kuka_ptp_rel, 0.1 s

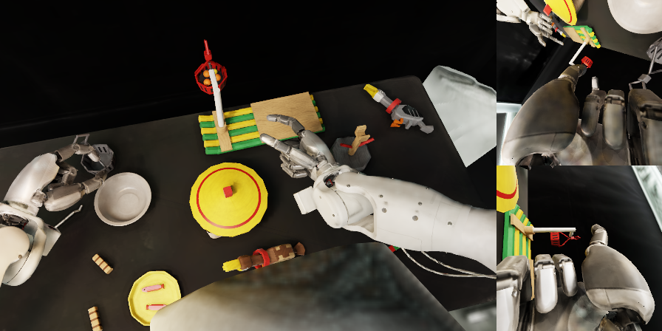R joints 64 -44 -2 87 -5 -29 22, 533 -73 144, 43 90 8, -71 29 64, 95, tips -69 -36 200, -71 -150 200, -28 -75 100, -8 -78 94, 10 -86 82. L joints 91 -72 -21 93 -53 -20 11, 510 264 176, 30 -73 -61, 93 36 3, 25, tips -45 80 194, -45 113 195, -26 77 97, -6 80 93, 13 86 84. Camera 180 34 788, 41 -8 -91, -20 -98 0

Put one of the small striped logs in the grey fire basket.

L: PTP_REL {A1 2.36, A2 0.59, A3 -3.56, A4 -0.46, A5 -5.86, A6 -0.51, A7 1.49}
L: GRIP(24.0)
